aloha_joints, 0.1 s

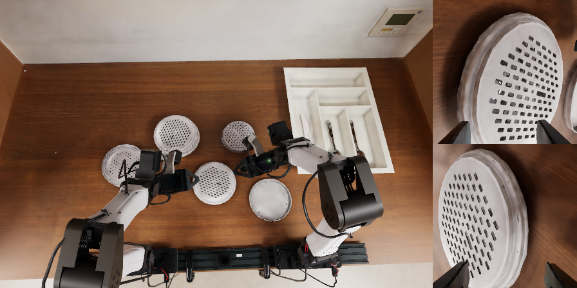R joints 12 107 52 -28 -48 -9, 274 -60 48, -8 74 -67, 37 -60 -71, 47. L joints -9 82 28 -11 40 -21, 242 103 57, 20 -69 -70, -2 -71 70, 41. Camera 35 45 931, 36 -3 -93, -3 -100 2
[-0.162, 1.439, 0.491, -0.194, 0.691, -0.360, 0.44, 0.215, 1.860, 0.899, -0.492, -0.831, -0.160, 0.50]

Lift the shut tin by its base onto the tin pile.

[-0.144, 1.520, 0.441, -0.071, 0.734, -0.304, 0.45, 0.246, 1.876, 0.850, -0.427, -0.824, -0.085, 0.49]
